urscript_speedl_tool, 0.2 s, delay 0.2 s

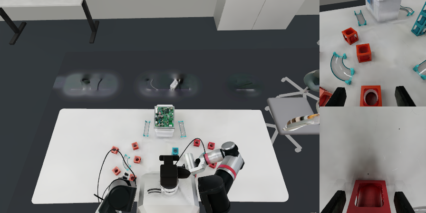R 208 1394 257, 17 99 -4, 23 0 97, 66. L -230 1309 216, 31 53 79, 93 0 -37, 66. Camera 1425, -2 86 51, 100 2 0

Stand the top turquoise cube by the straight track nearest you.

speedl(in_tool([-0.010, 0.003, -0.058, 0.00, 0.00, 0.00]), a=5) # right
rq_move(56) # right
speedl(in_tool([0.000, 0.000, 0.000, 0.00, 0.00, 0.00]), a=5) # left
rq_move(57) # left
